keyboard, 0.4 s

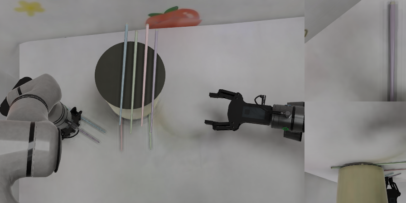R 150 778 164, -91 36 19, -20 3 -98, 62. L -219 890 137, 0 100 0, 53 0 85, 14. Camera 902, 0 97 23, 100 0 0

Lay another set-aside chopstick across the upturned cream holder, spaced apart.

L> w1 x14
